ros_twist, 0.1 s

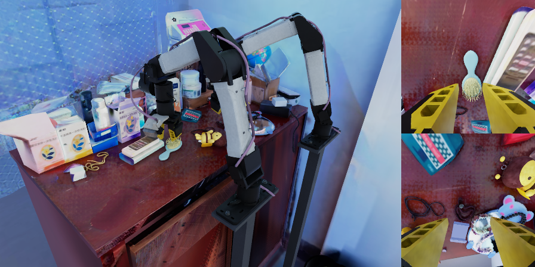R 334 -66 73, 19 -9 -98, -11 -99 7, 72. L 336 240 69, -4 3 -100, 93 37 -2, 39. Camera -322 770 564, 60 -63 -50, -73 -69 0

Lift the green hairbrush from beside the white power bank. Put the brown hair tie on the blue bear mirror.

right_twist: {linear: {x: 0.013, y: 0.039, z: -0.004}, angular: {x: 0.16, y: 0.13, z: 0.24}}
right_gripper: {position: 0.072}
left_twist: {linear: {x: -0.002, y: 0.014, z: -0.028}, angular: {x: 0.14, y: 0.07, z: 0.02}}
left_gripper: {position: 0.038}
